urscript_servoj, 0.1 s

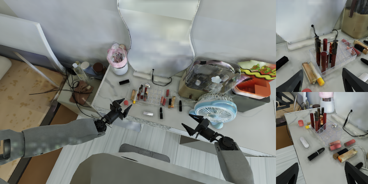R joints 22 -27 9 93 -9 13 49, 377 -156 158, 43 86 -28, 89 -45 -1, 68. L joints -3 56 -60 -96 36 -31 -21, 389 207 147, 87 -44 -21, -45 -89 0, 59. Torso joints -67. Base. Head 15 66. Camera 142 72 931, 39 10 -92, 26 -96 0
servoj([0.3872, -0.4713, 0.1536, 1.6185, -0.1642, 0.2249, 0.8544]) # right
rq_move(61) # right
servoj([-0.0553, 0.9687, -1.0426, -1.6674, 0.6231, -0.5496, -0.3608]) # left
rq_move(88) # left
set_torso([-0.067])
set_base([0.000, 0.000, 0.0000])
set_head([0.2659, 1.1525])

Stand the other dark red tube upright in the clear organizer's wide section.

servoj([0.4131, -0.5378, 0.1427, 1.7697, -0.1185, 0.0316, 0.8423]) # right
rq_move(59) # right
rq_move(84) # left
set_base([0.000, 0.000, 0.0002])
